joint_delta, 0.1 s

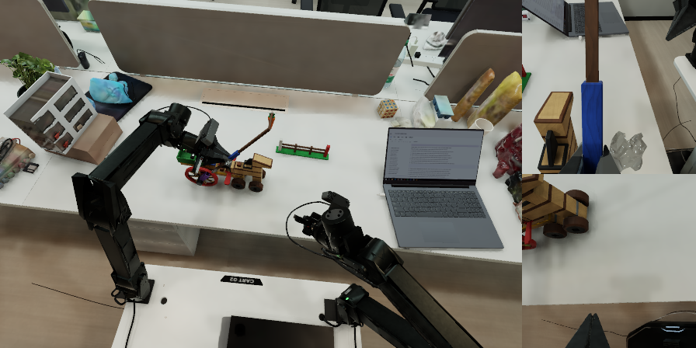R joints 42 42 43 -43 8 54, 201 -156 179, 62 39 -68, -7 -84 -54, 0. L joints -11 107 96 -63 69 74, 352 80 223, -9 -93 -34, -100 9 1, 12. Camera -101 -41 888, 52 3 -85, 9 -100 2

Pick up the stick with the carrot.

R507391387596540314500 L511509498490507528488
